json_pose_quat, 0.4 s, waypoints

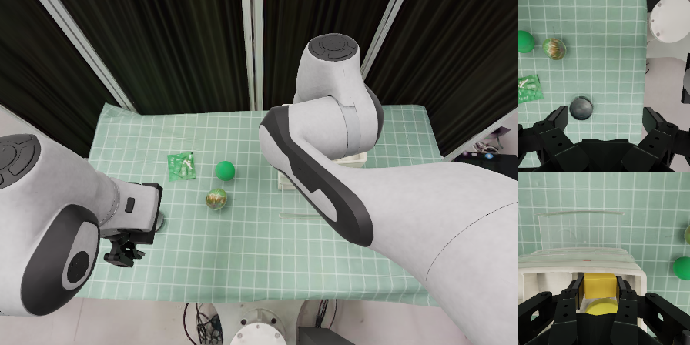R 549 -87 240, -2 -1 -100, -1 100 -1, 35. L 333 248 304, -1 -2 -100, -100 0 1, 85. Camera 233 5 869, 38 3 -92, 4 -100 -1
{"right": {"position": [0.549, -0.087, 0.240], "rotation": [0.009, 0.004, -1.000, 0.007], "gripper": 0.035}, "left": {"position": [0.333, 0.248, 0.304], "rotation": [0.009, 0.706, -0.708, 0.005], "gripper": 0.085}}

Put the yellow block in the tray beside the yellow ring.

{"right": {"position": [0.556, -0.077, 0.226], "rotation": [0.002, 0.008, -1.000, -0.002], "gripper": 0.001}}
